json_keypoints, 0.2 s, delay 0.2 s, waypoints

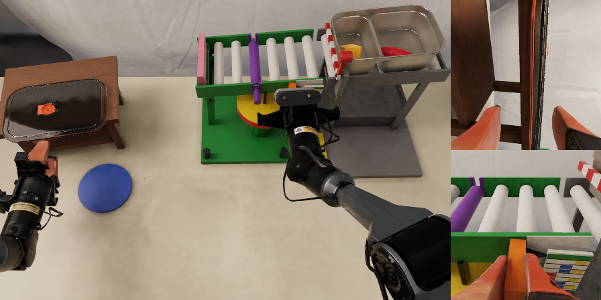R 514 -165 205, 97 -2 -26, 1 -100 9, 15. L 408 364 154, 99 1 -15, 15 0 99, 42. Camera -2 -8 849, 51 -1 -86, -2 -100 0
{"right": {"points": [398.2, -162.6, 235.9, 513.9, -147.4, 203.1, 514.1, -182.3, 206.4]}, "left": {"points": [288.9, 363.0, 171.2, 412.1, 364.3, 184.3, 403.2, 364.0, 123.4]}}

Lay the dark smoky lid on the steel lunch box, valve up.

{"right": {"points": [399.6, -163.9, 232.1, 515.1, -156.7, 198.7, 515.0, -176.6, 200.0]}, "left": {"points": [293.4, 363.8, 177.9, 414.8, 364.8, 183.4, 410.3, 364.9, 144.6]}}
